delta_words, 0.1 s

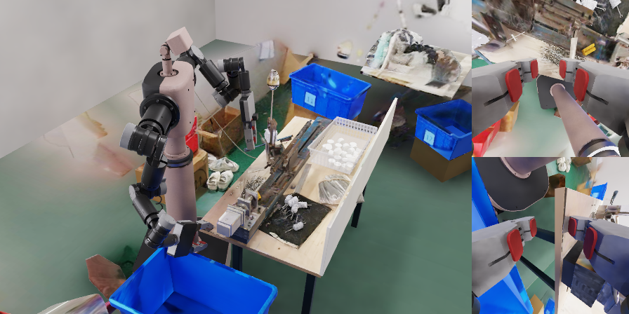R -136 1372 1365, 41 60 68, 31 -80 52, 70. L 83 1137 1768, 13 98 -16, -25 -13 -96, 51. Camera 1346, 0 56 83, 100 0 0

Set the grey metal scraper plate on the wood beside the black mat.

R left 2 down 1 near 3 tipaway 0 open 1 L right 0 tipaway 0 open 2
